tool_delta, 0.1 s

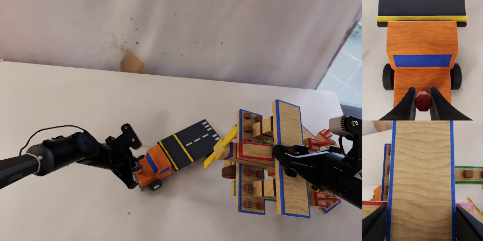R 216 407 230, -29 63 72, 92 40 2, 63. L -130 634 323, 44 86 26, 51 0 -86, 14. Camera 733, 0 79 61, 100 0 0

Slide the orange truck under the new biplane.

R514492509501495495459 L500500500500500500486
